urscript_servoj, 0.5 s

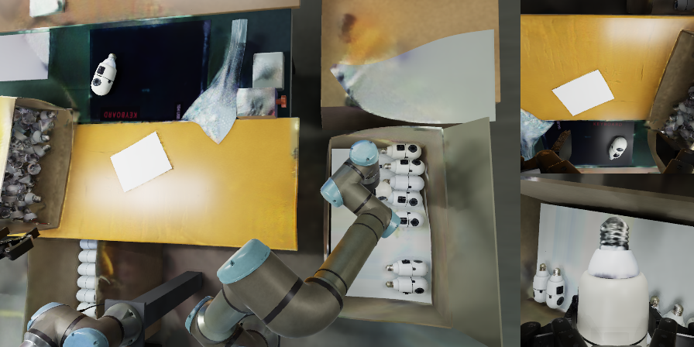R joints 49 -45 91 -127 -111 40, 500 -629 -76, -34 -16 -93, 91 17 -37, 69. L joints 72 -126 113 -104 -82 -16, 377 307 409, 46 0 -89, -1 100 0, 88. Camera 487 -483 1192, 6 19 -98, 2 -98 -19
servoj([0.8523, -0.7869, 1.5935, -2.2153, -1.9297, 0.6976]) # right
rq_move(54) # right
servoj([1.2529, -2.1992, 1.9735, -1.8169, -1.4367, -0.2741]) # left
rq_move(0) # left

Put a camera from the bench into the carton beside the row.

servoj([0.6131, -0.4647, 1.4759, -2.4548, -1.9771, 0.5455]) # right
rq_move(171) # right
